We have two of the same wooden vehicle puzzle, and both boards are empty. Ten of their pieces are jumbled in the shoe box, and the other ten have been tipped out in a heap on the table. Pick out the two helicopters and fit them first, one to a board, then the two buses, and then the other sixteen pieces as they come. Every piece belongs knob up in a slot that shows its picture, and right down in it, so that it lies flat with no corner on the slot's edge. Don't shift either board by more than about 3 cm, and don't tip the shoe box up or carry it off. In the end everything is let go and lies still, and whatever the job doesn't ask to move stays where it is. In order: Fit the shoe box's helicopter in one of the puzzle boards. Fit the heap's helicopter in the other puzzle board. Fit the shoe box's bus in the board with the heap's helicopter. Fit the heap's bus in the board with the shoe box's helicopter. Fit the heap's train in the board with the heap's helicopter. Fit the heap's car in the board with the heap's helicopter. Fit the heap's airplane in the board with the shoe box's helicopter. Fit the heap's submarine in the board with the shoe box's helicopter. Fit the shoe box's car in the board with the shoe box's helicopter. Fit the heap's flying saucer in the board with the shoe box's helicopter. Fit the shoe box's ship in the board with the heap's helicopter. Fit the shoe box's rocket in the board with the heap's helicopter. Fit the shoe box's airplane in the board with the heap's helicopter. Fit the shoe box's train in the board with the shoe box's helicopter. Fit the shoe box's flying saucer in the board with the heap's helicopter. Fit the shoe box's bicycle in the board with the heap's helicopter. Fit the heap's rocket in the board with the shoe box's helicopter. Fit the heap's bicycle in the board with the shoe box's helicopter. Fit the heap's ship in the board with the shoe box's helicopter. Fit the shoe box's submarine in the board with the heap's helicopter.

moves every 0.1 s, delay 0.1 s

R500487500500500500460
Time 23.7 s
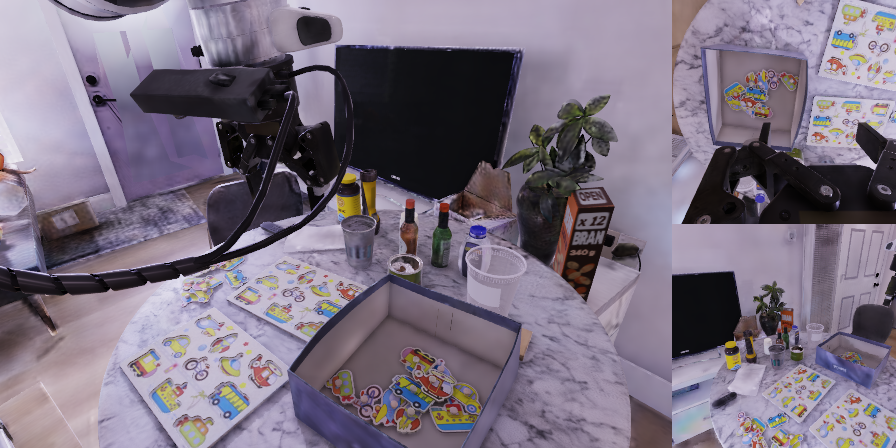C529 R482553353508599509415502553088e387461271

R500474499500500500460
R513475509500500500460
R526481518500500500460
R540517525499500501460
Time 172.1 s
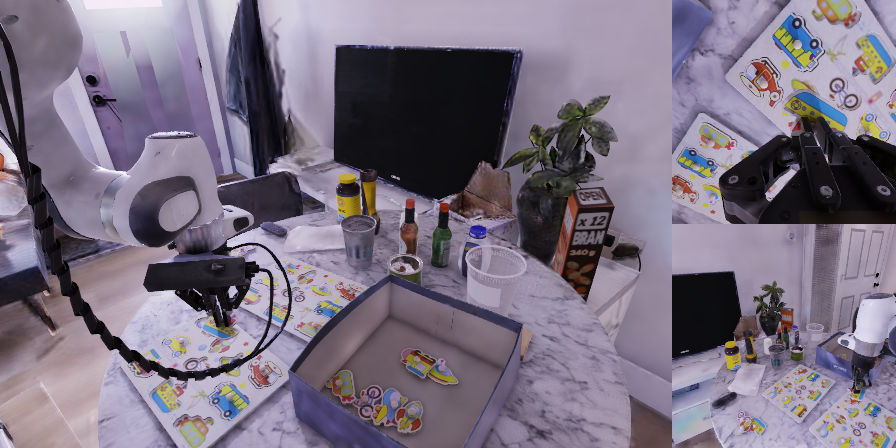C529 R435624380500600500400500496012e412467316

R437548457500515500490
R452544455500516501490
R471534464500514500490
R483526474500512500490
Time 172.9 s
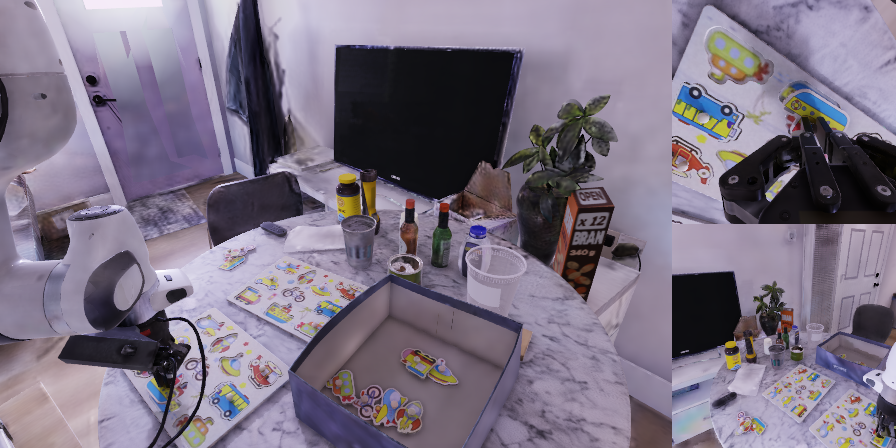C529 R412643365500600500401500516012e407475334

R501499496499504500490
R500499496499504500490
R500499496
R500499496
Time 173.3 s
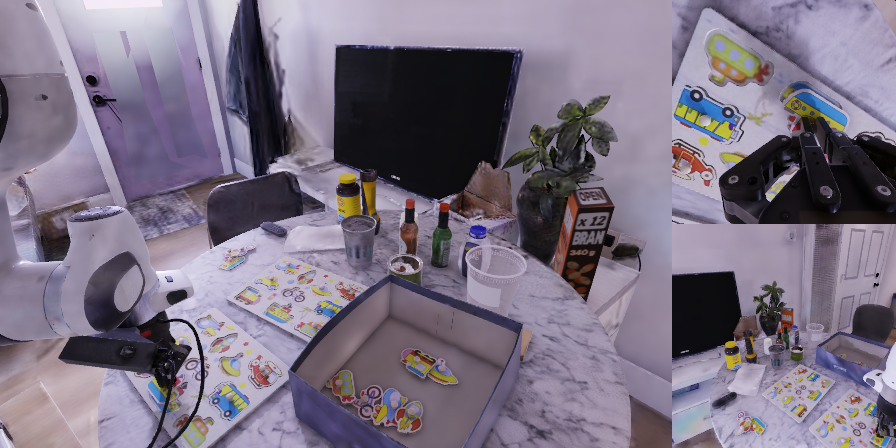C529 R413643365500600500402500518012e407476334

R500499497
R499499498
R499499499
R499498499
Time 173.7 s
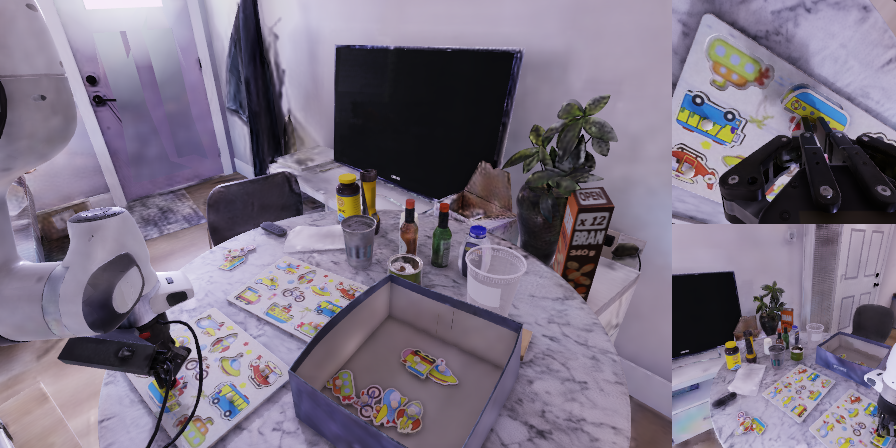C529 R413643364500600500402500520012e407475334

R499498499
hold
hold
hold
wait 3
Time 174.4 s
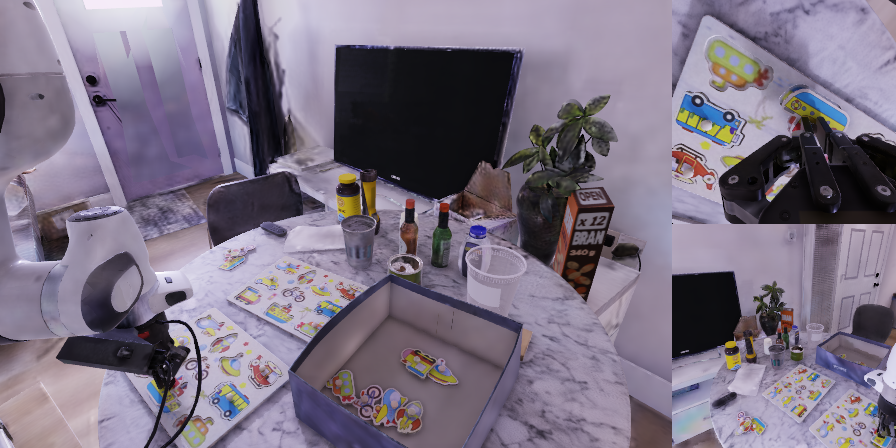C529 R413643364500600500402500520012e407475333

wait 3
R501504500
R502508500
R502511500
R502515500
R502515501
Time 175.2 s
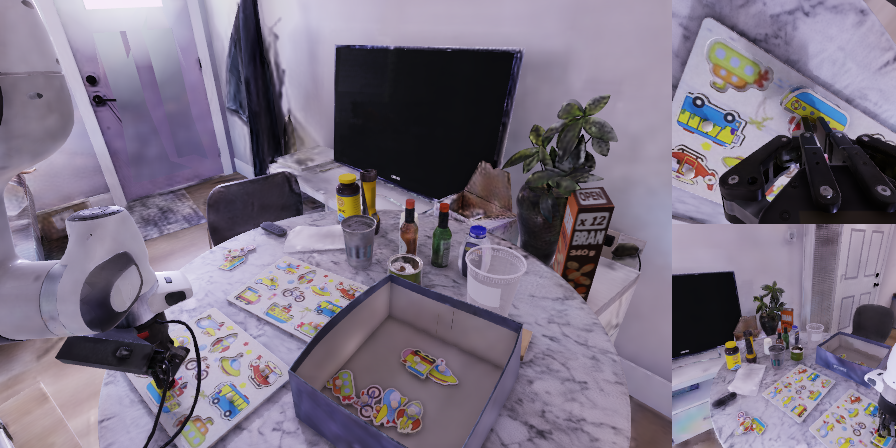C529 R413643364500600499402500520012e407475333

R502515503
R503514506
R503513507
R503512507
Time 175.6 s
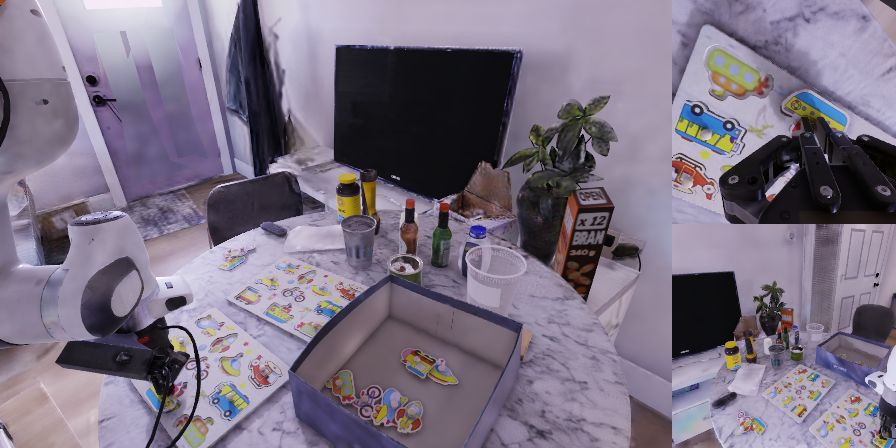C529 R412645362500600498402500521012e407476335

R503511507
R502511507
R502510507
R502510507
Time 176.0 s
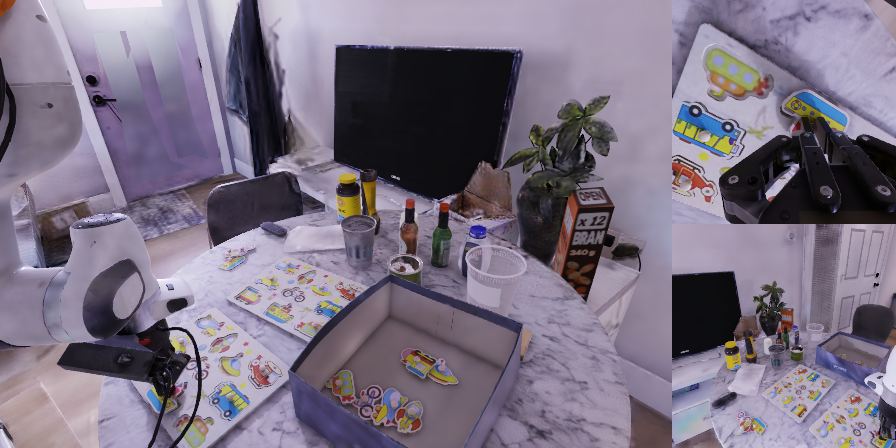C529 R412646362499600498402500521012e408477336

R502511507
R502510507
R502510506
R502509506
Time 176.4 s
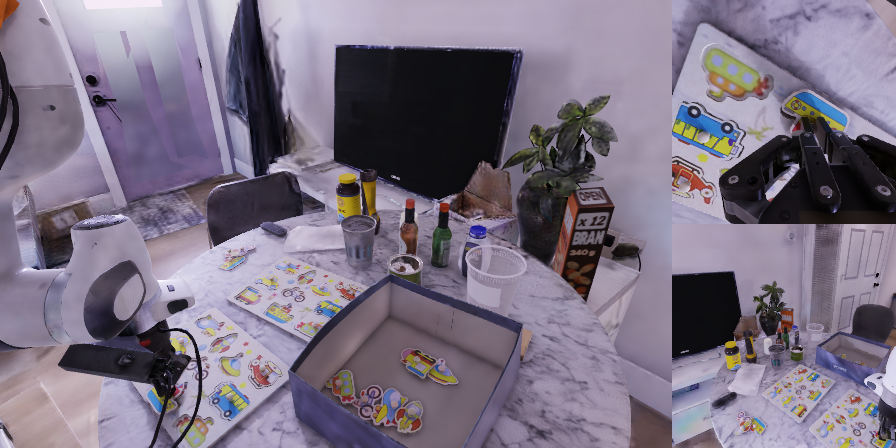C529 R412647362499600498402500521012e408478337

R502508506
R502508507
R503508507
R503507505
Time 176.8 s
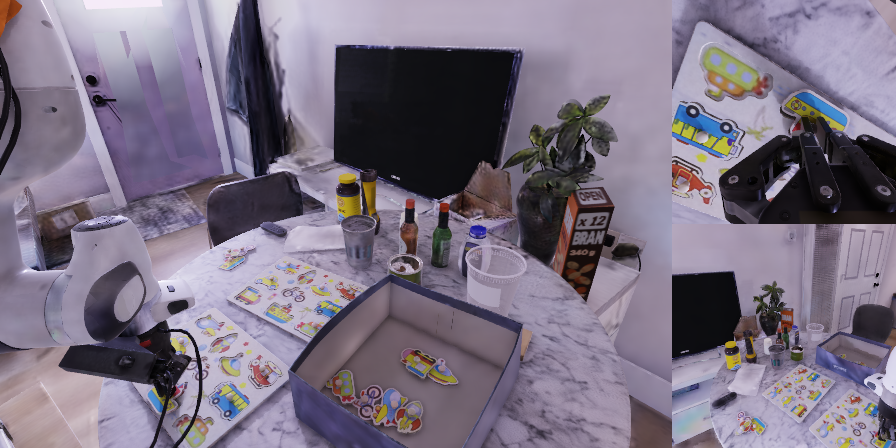C529 R412647363499600499402500521012e408478338

R502506503
R502504502
R502503501
R502503500
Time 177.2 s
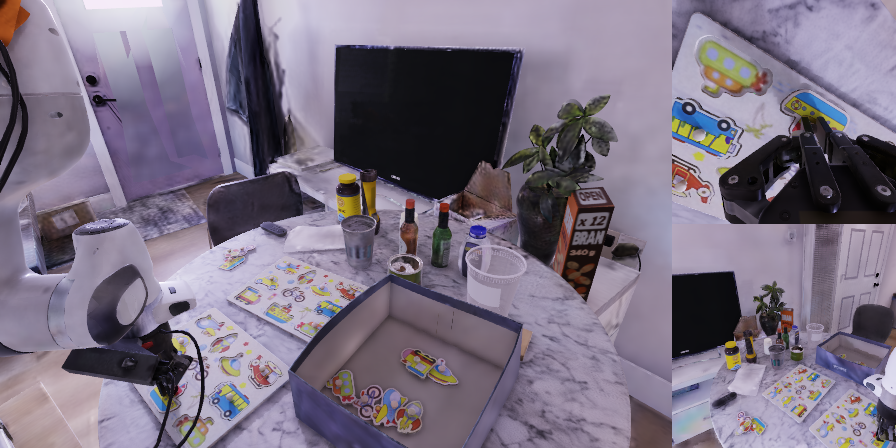C529 R413648364499600500402499521012e408480339

R502503500
R501502500
R501502500
R501502500
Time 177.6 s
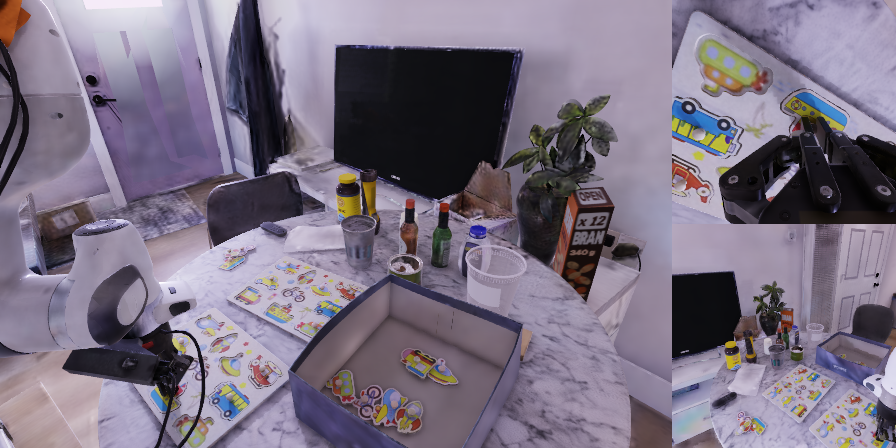C529 R413648364500600500402500520012e407480340

R501502500
R501502500
R501502500
R501502500
R501502500
R501502500
R501502500499500499518
R501501500499500499518
R501487501499500499518
R502472501499500500510
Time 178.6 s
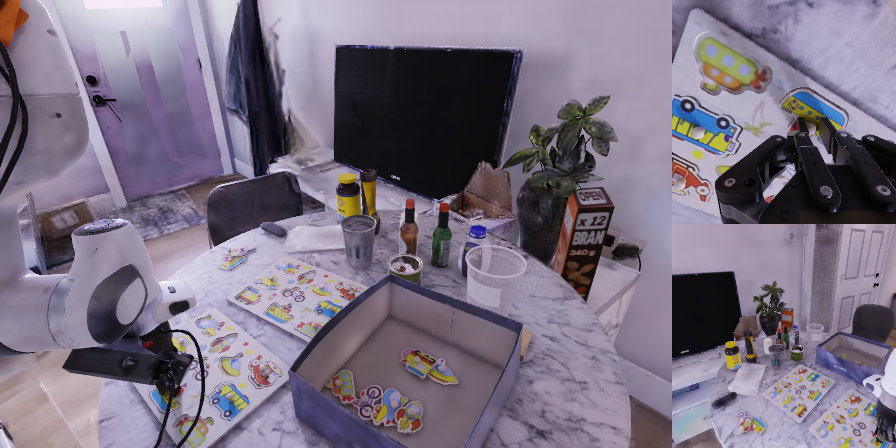C529 R413648364500600500402500520025e407479339

R508447513499501500493
R513422527499502500492
R530411531500506500495
R548408526500509499500
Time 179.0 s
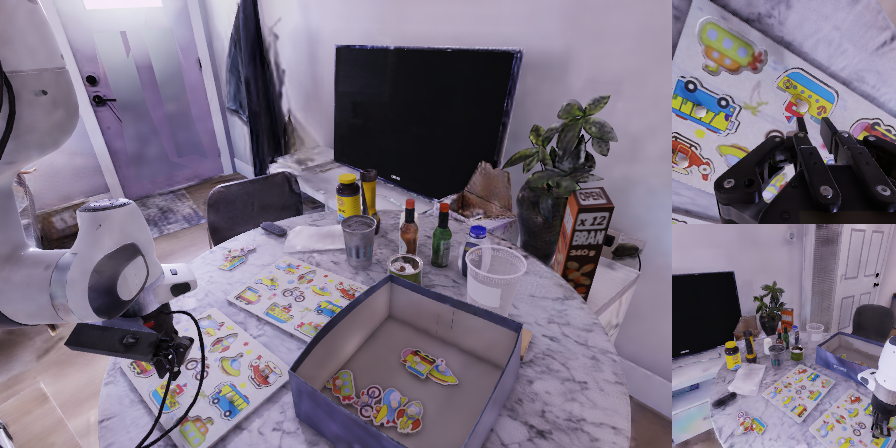C529 R413640371499600499403499522022e408474330

R567426507500514499500
R576445494499518500500
R582464482499521501500
R587476478498523502500
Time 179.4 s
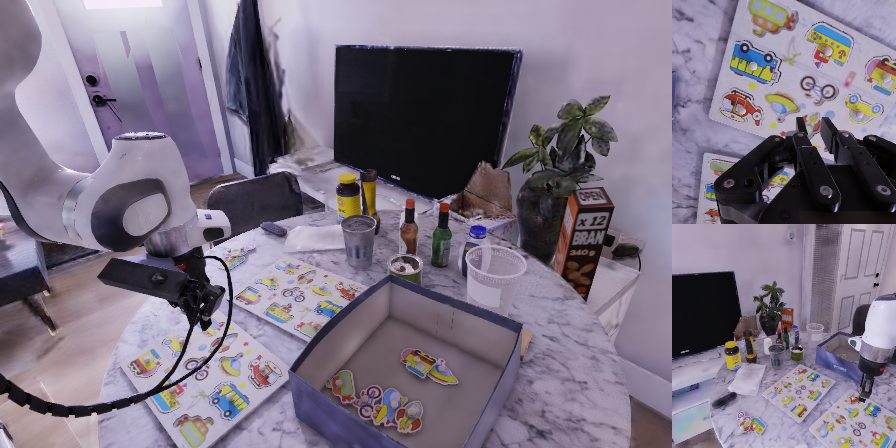C529 R432620378499600501407499538023e408464312

R590482475498524503500
R592484475498524503500
R592485476498524504500
R591487476498525504500
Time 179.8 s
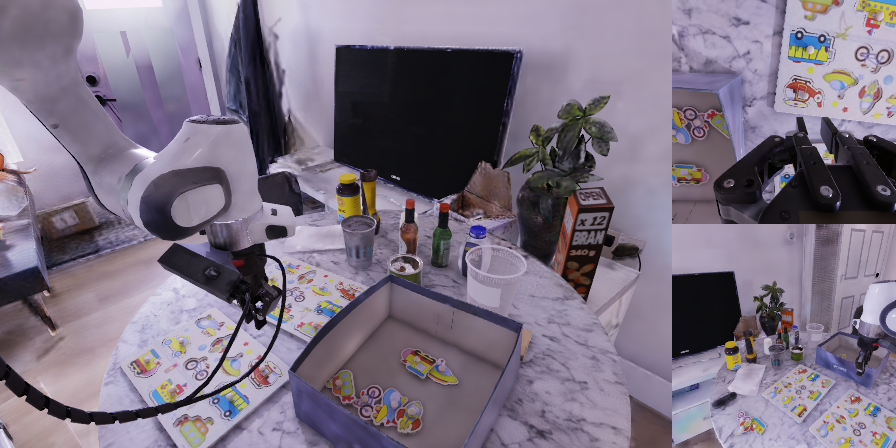C529 R460615372498600502420498560023e413465309

R591489477498525505500
R590490477497524505500
R590498477497524505500
R590506477498525505500
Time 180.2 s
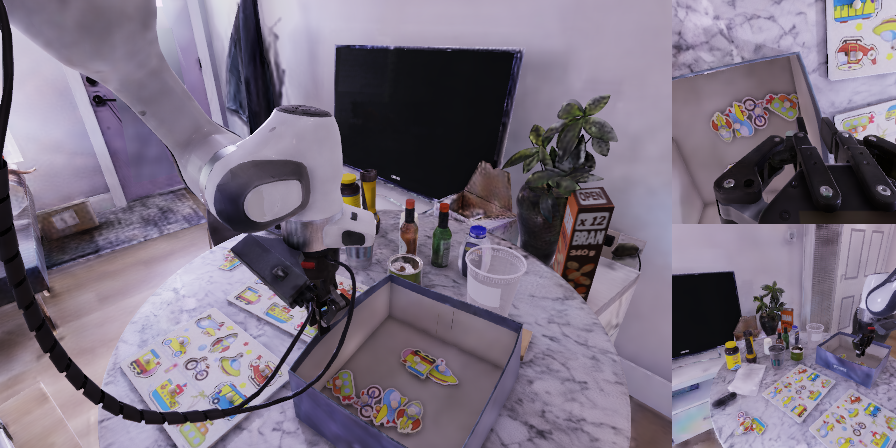C529 R488613364496600501438496578023e423468311

R584525475498526505500
R578541473497527505500
R561552473497527505500
R546557475497527506500
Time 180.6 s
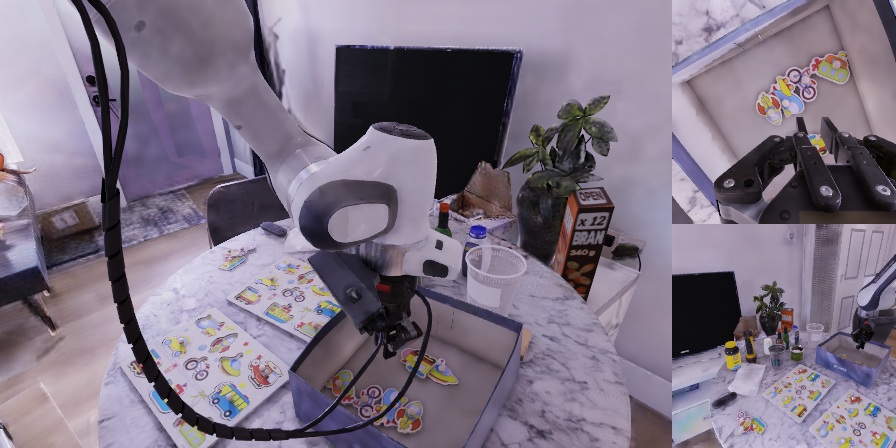C529 R514620356494600501459496591023e436477316

R528546483498524505500
R518533491498522504500
R511514498499517502500
R507500502500514501500
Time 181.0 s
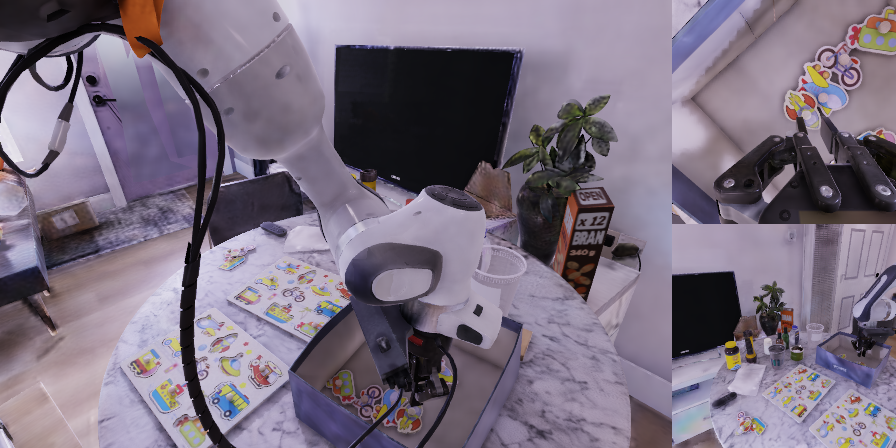C529 R522638349490599500480498598023e448490321

R505492503501509501500
R503488502501507500500
R502487501501505500500
R501488500501504501500
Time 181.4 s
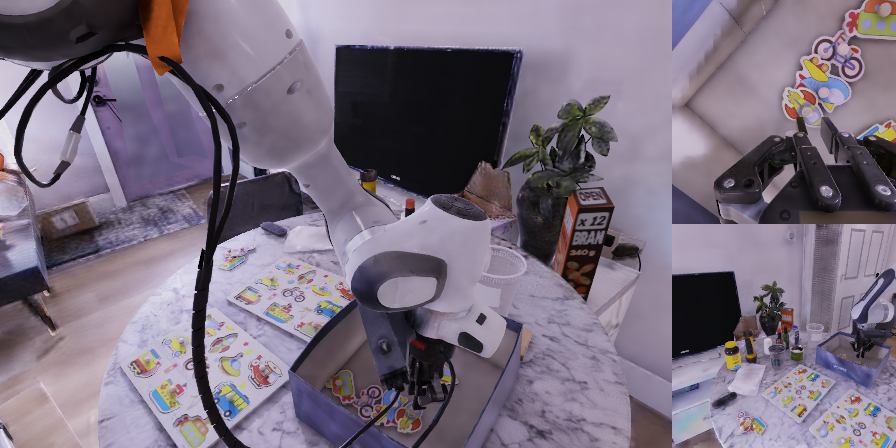C529 R523640350490599500487498599023e450492322

R500488499500504501500
R499488499
R498489499
R496491498
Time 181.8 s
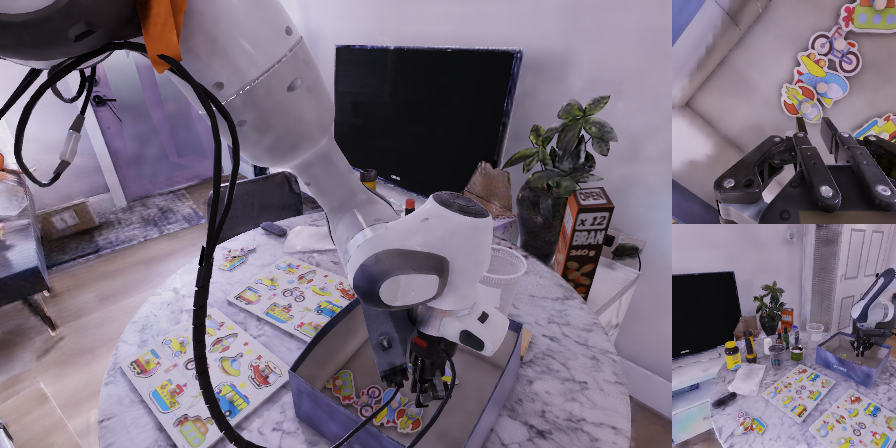C529 R524638350490600501490498599023e450492322

R496494498
R496498498
R496500498
R497502499
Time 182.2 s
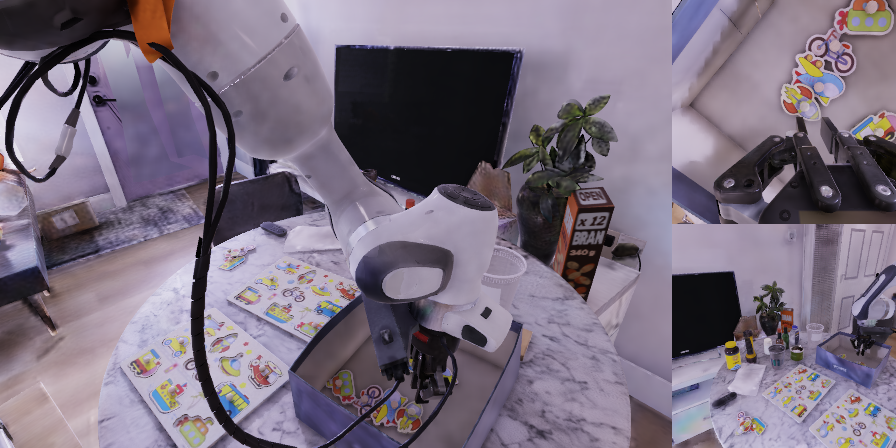C529 R524636350489599501491498600023e449491321

R497502499
R498501500
hold
hold
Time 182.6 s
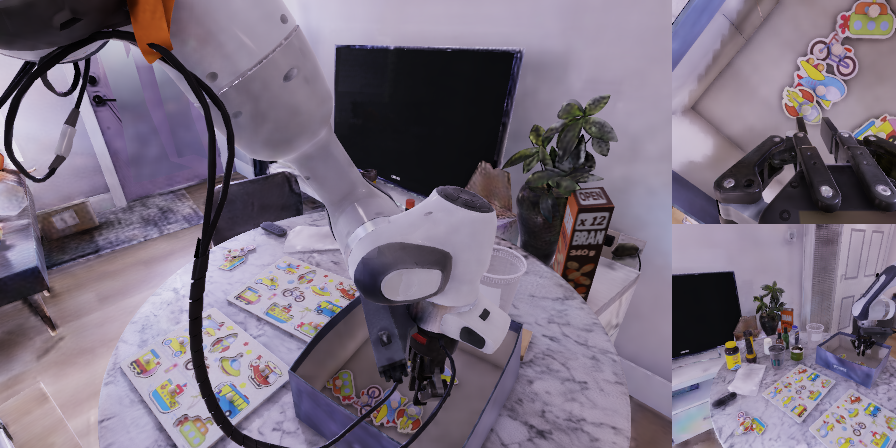C529 R523637349488599501490498600023e449491321

hold
hold
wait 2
R501511500501504499500
R500522501502508499500
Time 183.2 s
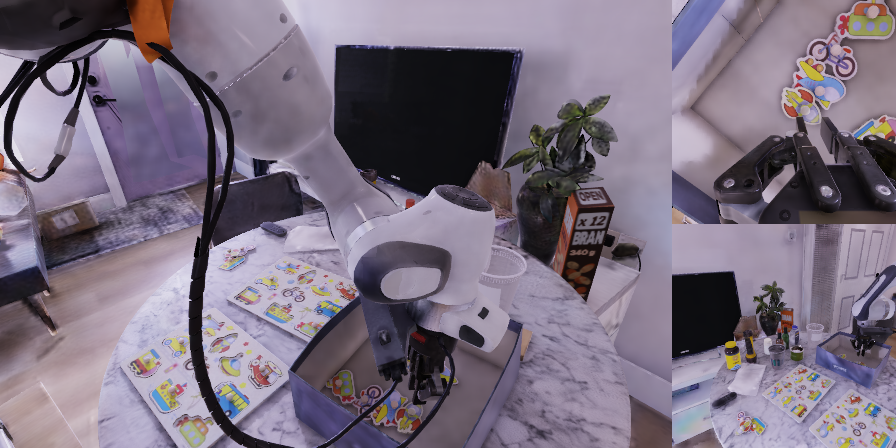C529 R523636350488599501490498600023e449491321

R501526501502507499500
R501527502502505499500
R502523503502503499500
R503518503502502499500
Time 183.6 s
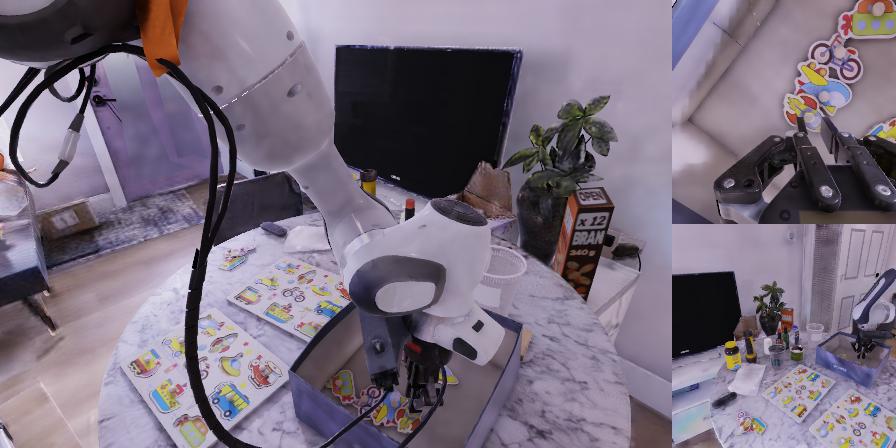C529 R522641349488599501495498600023e451492321

R503516504
R503516503
R502516503
R501517502
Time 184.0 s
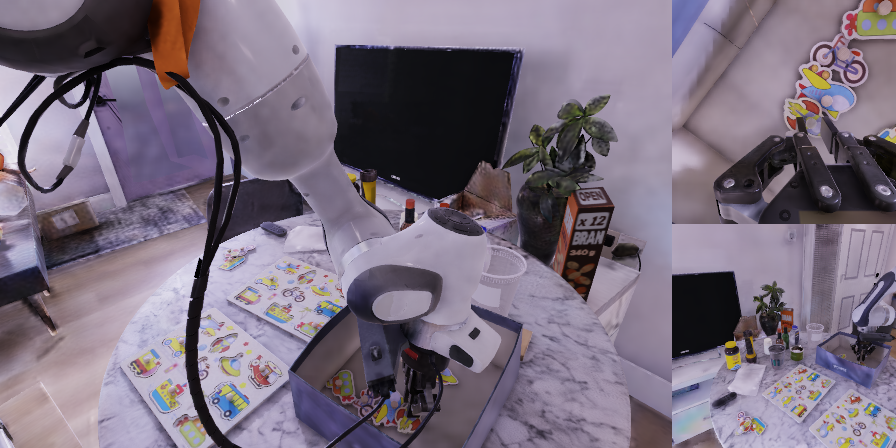C529 R521643349488599501495498600023e451493322

R501515502
R501513502
R503510502
R504508502
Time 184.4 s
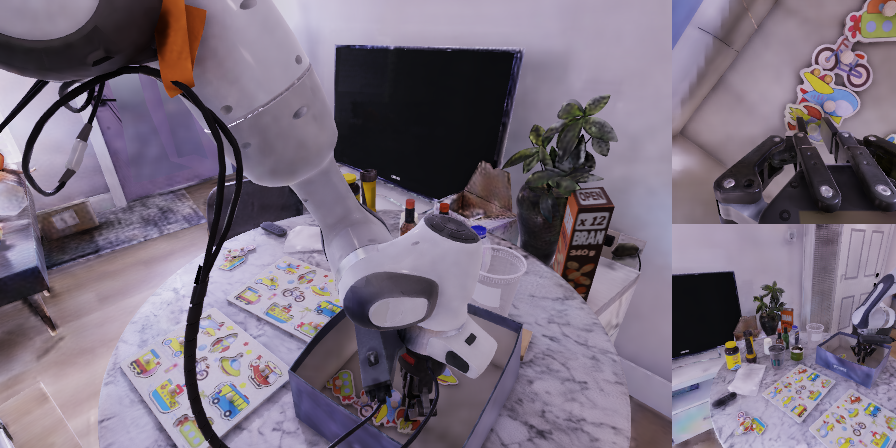C529 R520646349488599501496498600023e452494322

R505507503
R505507503
R504507502
R504506502
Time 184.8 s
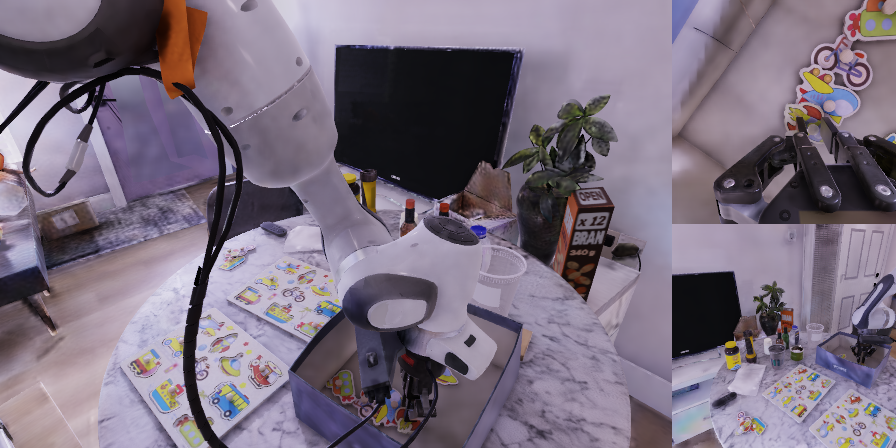C529 R520646349489599502497498600023e452495322

R504506502501500499477
R504505502501499499477
R503504502501499500480
R503502502500499500489
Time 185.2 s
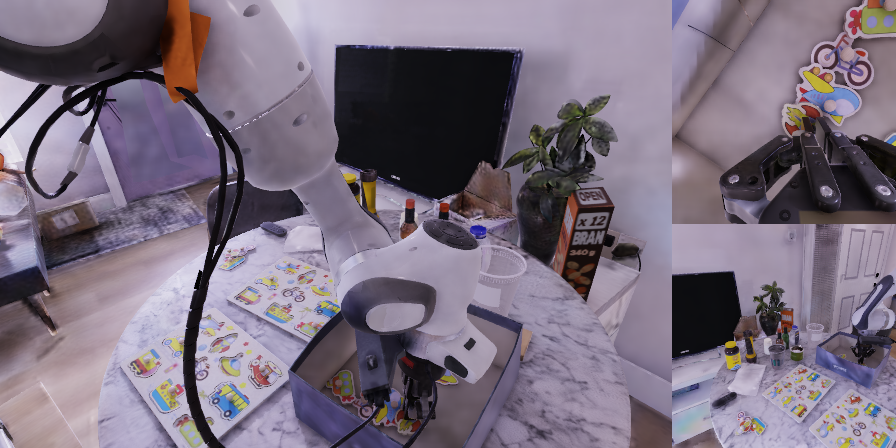C529 R520647349489599503497497600011e452495322

R504485501500499500489
R504467500500500500489
R497434498
R488404496
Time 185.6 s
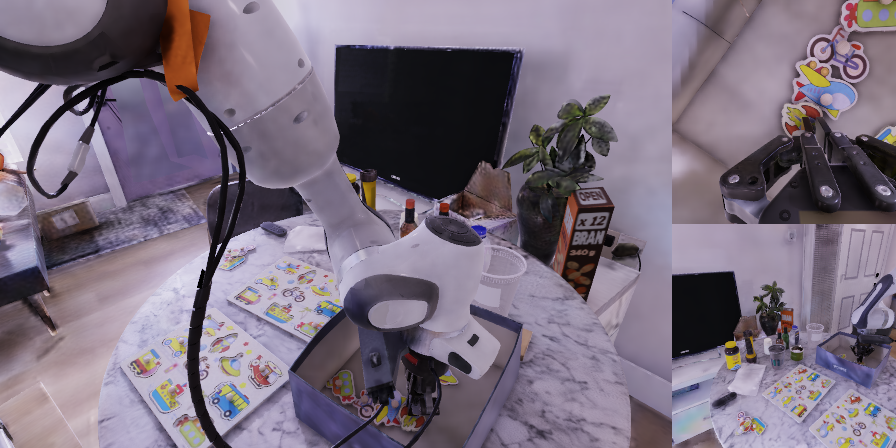C529 R523644350491599504497496600011e451493322

R464395497
R440398497497501501490
R417427506496503501490
R405454514496504500490
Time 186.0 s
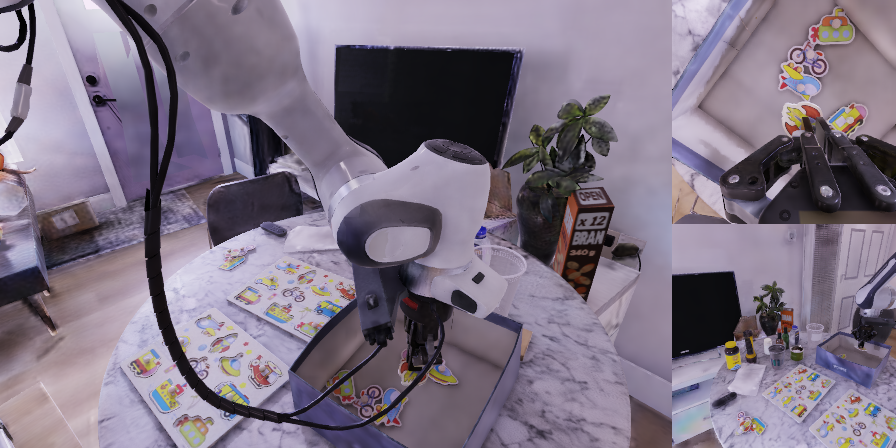C529 R519619353492599506496494600011e440480316

R400478522495504500490
R403492526496504498490
R408497529496504497490
R411499531497504497490
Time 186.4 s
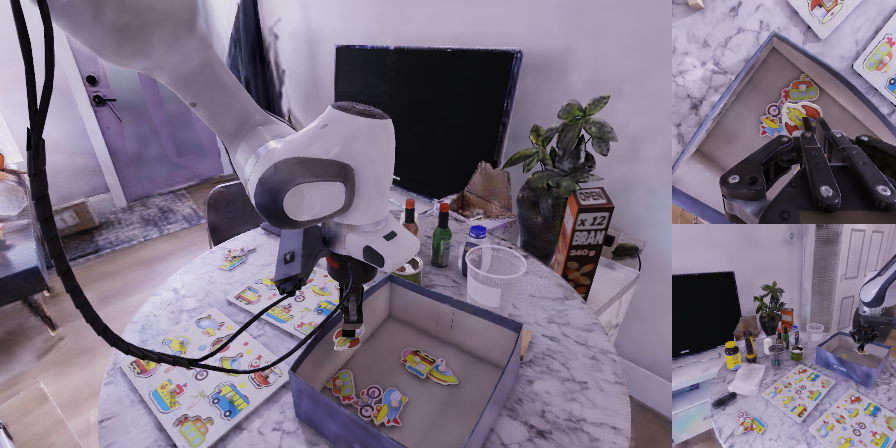C529 R494612363491600504498496600011e425470313

R414499533497504497490
R417499534498504496490
R418507535498504496490
R418515536498505496490
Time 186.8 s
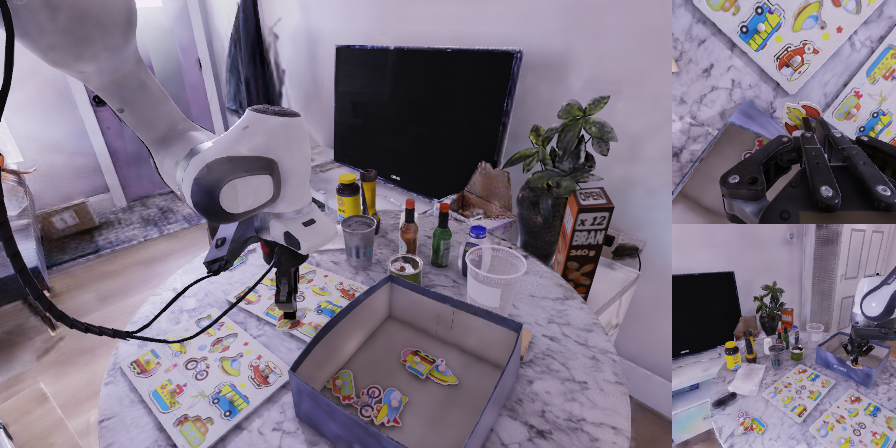C529 R468614377493600503499497600011e417467314

R420533534498505496490
R422549534498504496490
R432563527497504496490
R442571522497504496490
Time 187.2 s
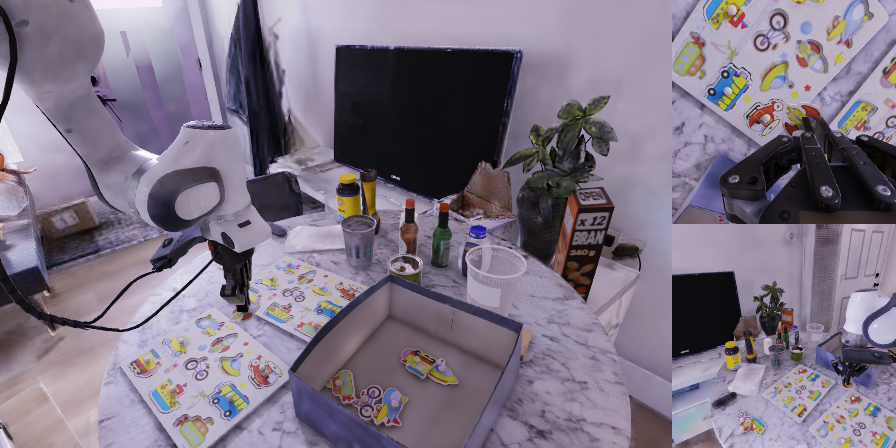C529 R444623390496600503502497600011e412470322

R462562513497504497490
R479551509498504497490
R493531506498503497490
R501516504498503497490
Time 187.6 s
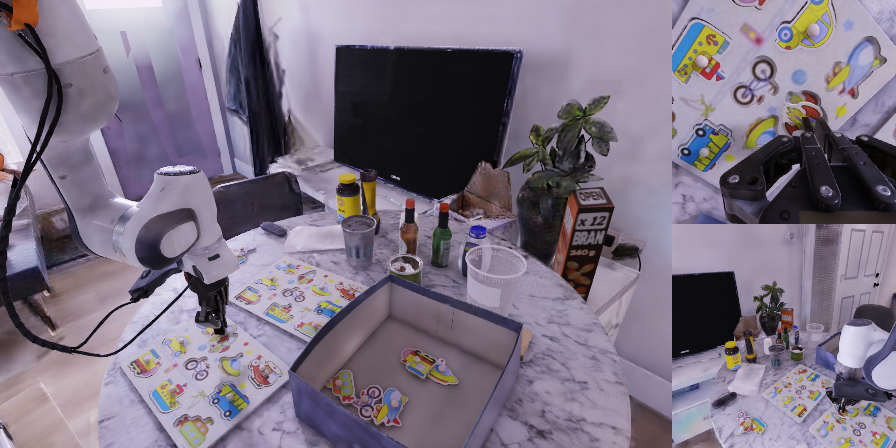C529 R430641394498600501504499600011e411479337

R503504502499503498490
R503498501499502498490
R503497499
R502497498
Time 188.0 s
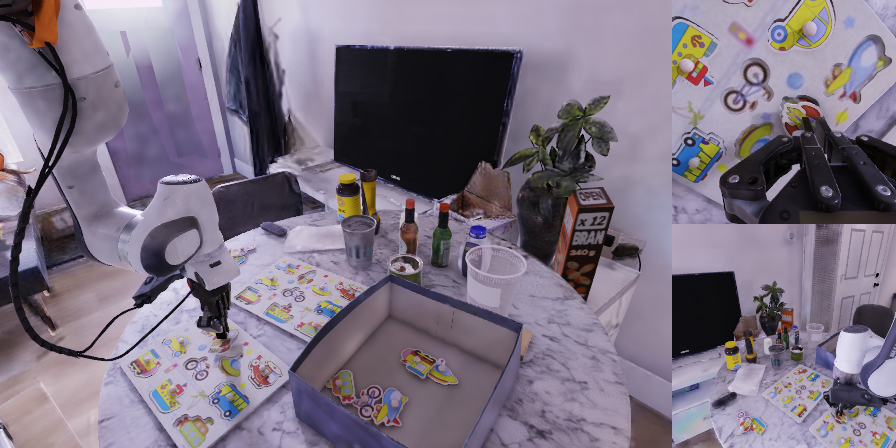C529 R430644395498600501505499600011e412482341

R501497497
R499498497
R499498498
R499498497
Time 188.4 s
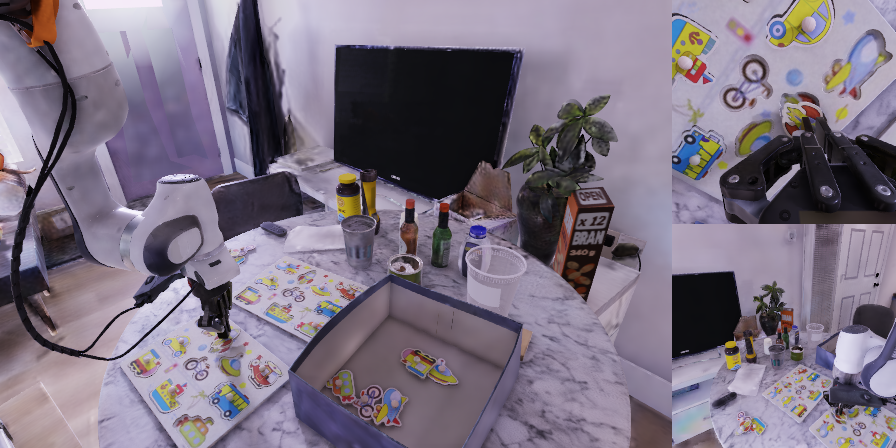C529 R431644395500600500506500600011e411482341

R499498497
R499498497
R499498497
R499498497
R499498497
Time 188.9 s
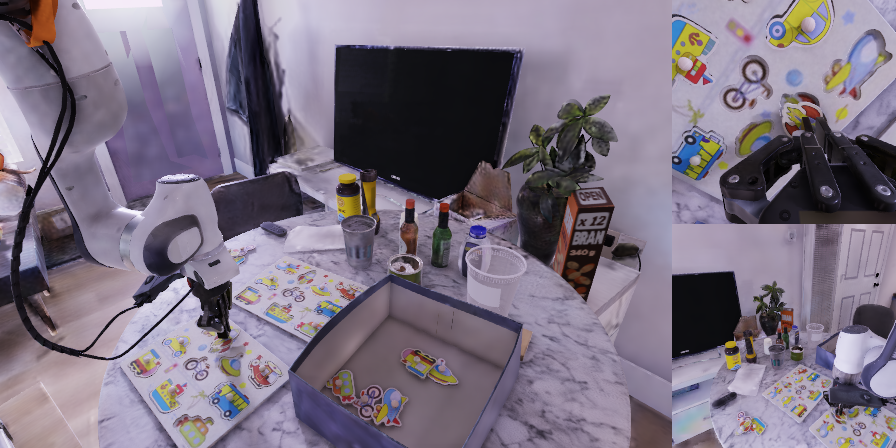C529 R431644395500600500506500600011e411482341

R499498498
R500499499
R500499499
hold
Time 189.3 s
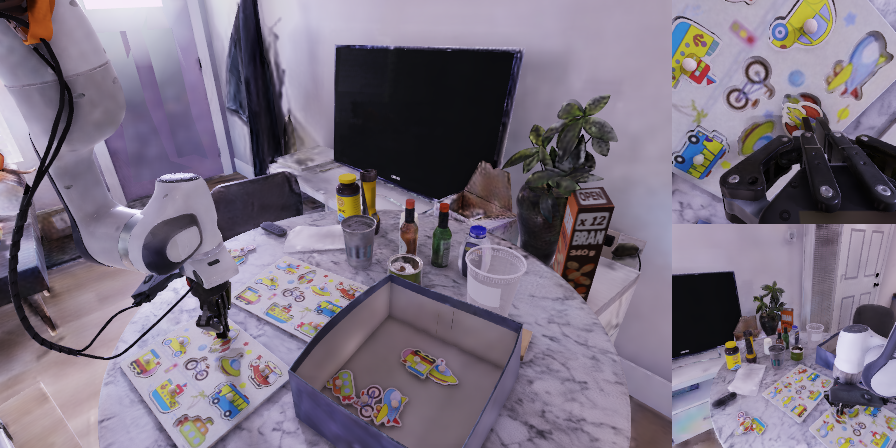C529 R430643395500600500506500600011e411481340

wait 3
R498503502500498500490
R496506502500497500490
R496507503500496500490
R495509503500497500490
R496510503
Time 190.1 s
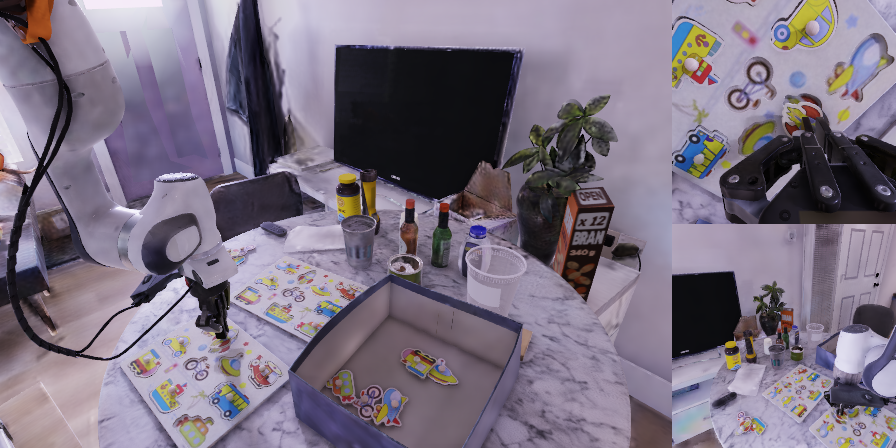C529 R430643394500600500505500600011e411481340

R497511503
R498512503
R499511504
R500511505
